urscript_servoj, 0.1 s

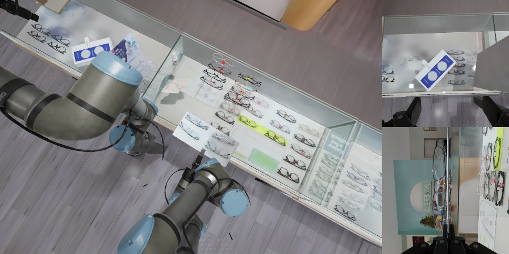R joints 66 -129 -150 -84 65 -89, 137 -71 220, 100 0 3, 3 0 -100, 2. L joints -2 -84 -78 -106 72 88, 232 710 656, 34 0 -94, 0 -100 0, 88. Camera 82 -25 1207, 14 8 -99, 49 -87 0
servoj([1.1512, -2.2572, -2.6154, -1.4604, 1.1268, -1.5540]) # right
rq_move(248) # right
servoj([-0.0336, -1.4717, -1.3698, -1.8446, 1.2496, 1.5280]) # left
rq_move(0) # left

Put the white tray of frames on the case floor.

servoj([1.1619, -2.2086, -2.5117, -1.6062, 1.1370, -1.5529]) # right
rq_move(255) # right
